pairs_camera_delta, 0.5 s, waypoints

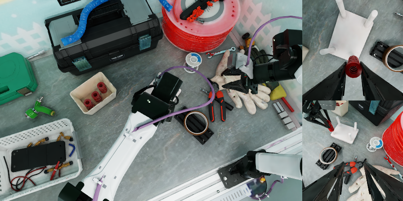R 253 -69 650, -67 9 74, 22 -92 31, 46. L 26 26 689, 8 1 100, 97 25 -8, 30. Camera 753, 0 -32 -95

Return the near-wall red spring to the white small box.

R: position x=+0 y=+0 z=+0 rotation rx=+0.1 ry=+0.0 rz=+0.0 grip=+1 | L: position x=-4 y=-20 z=-62 rotation rx=+2.1 ry=+1.0 rz=-0.4 grip=-13
